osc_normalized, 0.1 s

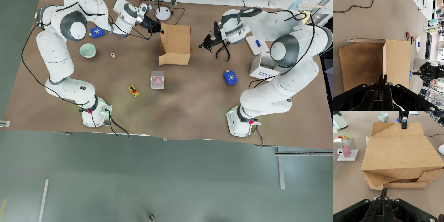R 461 -213 150, 2 71 -70, 100 -2 1, 0. L 547 71 171, 0 -79 -61, 0 -61 79, 4. Camera -317 -10 1201, 26 1 -97, 6 -100 1

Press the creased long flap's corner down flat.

[-0.003, 0.084, -0.006, 0.000, 0.000, 0.000, 1.00, 0.000, 0.000, 0.000, 0.000, 0.000, 0.000, 1.00]
